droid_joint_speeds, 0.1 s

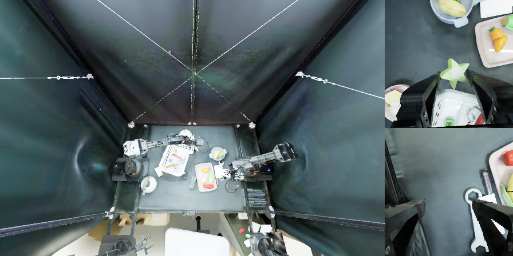R joints 10 -25 48 18 67 -72, -98 -280 131, -28 -6 -96, 23 97 -12, 56. L joints 20 15 3 -14 44 28, 139 -26 147, -2 -50 -87, -100 4 0, 41. Camera -231 25 1269, 44 -2 -90, -1 -100 2

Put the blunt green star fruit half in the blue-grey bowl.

[0.00, 0.00, 0.00, 0.00, 0.00, 0.00, 0.07, -0.18, 0.35, -0.45, 0.30, -0.11, -0.48, 1.00]
